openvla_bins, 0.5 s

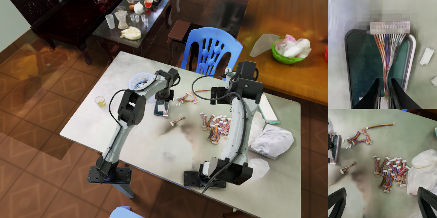R 256 -46 786, 3 4 100, 100 5 -3, 97. L 2 -46 1117, -2 42 91, 100 9 -2, 16. Camera 956, 1 -52 -85

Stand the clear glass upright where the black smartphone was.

128 128 128 128 128 128 255 99 111 93 127 128 130 61
